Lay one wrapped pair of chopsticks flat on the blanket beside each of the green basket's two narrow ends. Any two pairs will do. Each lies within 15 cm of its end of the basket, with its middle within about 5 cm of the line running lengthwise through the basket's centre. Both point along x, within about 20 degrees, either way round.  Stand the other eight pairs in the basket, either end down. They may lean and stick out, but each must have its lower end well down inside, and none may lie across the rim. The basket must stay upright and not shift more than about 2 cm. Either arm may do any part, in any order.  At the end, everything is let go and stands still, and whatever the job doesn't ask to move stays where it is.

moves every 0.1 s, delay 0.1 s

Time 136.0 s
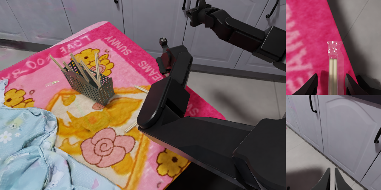C555 R547643470450536579584500554005e639633401 L521677412485591539594501533034e504623323

L499509502
L499507502
L500505502
L499504500499499500495
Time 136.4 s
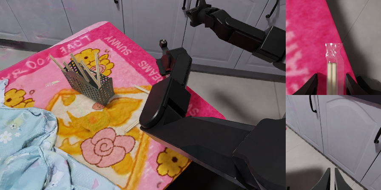C555 R547643470450536579584500554005e639633401 L521679413485591539594501533034e505623323

L499504499499499500495
L498504499499499500492
L497504498499499500492
L496504498499499500492
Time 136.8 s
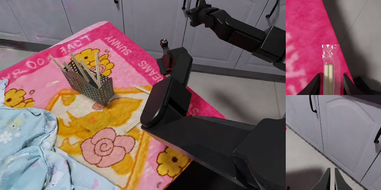C555 R547643470450536579584500554005e639633401 L522679414486591539594501533025e506623324

L495504497499499500492
L495503498499499500492
L497503498499499500492
L498502499499499500494
